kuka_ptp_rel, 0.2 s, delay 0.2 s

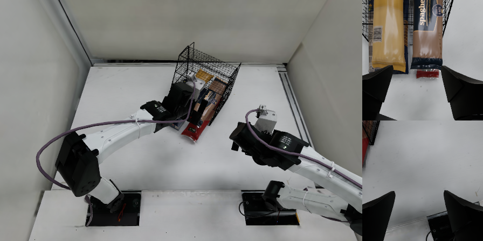R joints 52 56 54 -68 41 60, 180 -215 175, 67 -20 -71, -27 -96 2, 87. L joints -46 91 72 -20 -10 -6, 329 7 182, 66 -43 -62, -56 -83 -1, 87. Camera -109 45 854, 50 0 -87, -1 -100 0

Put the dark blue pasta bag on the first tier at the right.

R: GRIP(87.6)
L: PTP_REL {A1 0.69, A2 -3.56, A3 -2.07, A4 -1.52, A5 0.62, A6 0.43}
